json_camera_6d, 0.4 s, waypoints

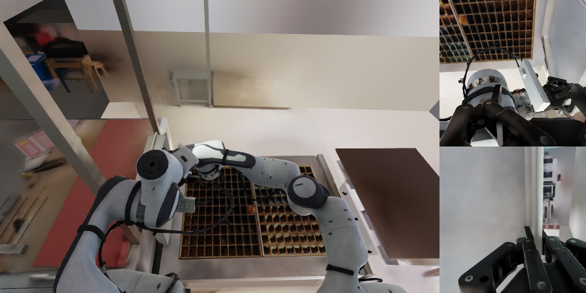R -311 68 1043, -97 18 18, -25 -66 -71, 12. L -139 123 806, 1 25 97, -100 -2 2, 88. Camera 1067, 0 -68 -74
{"right": {"position": [-0.311, 0.068, 1.043], "rotation": [0.010, 0.730, -0.684, -0.249, -0.661, -0.708], "gripper": 0.012}, "left": {"position": [-0.139, 0.123, 0.806], "rotation": [-0.028, 0.968, -0.249, -0.999, -0.024, 0.021], "gripper": 0.088}}

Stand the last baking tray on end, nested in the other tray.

{"right": {"position": [-0.308, 0.074, 1.047], "rotation": [0.010, 0.731, -0.682, -0.257, -0.657, -0.709], "gripper": 0.042}, "left": {"position": [-0.139, 0.123, 0.806], "rotation": [-0.029, 0.968, -0.249, -0.999, -0.024, 0.021], "gripper": 0.088}}
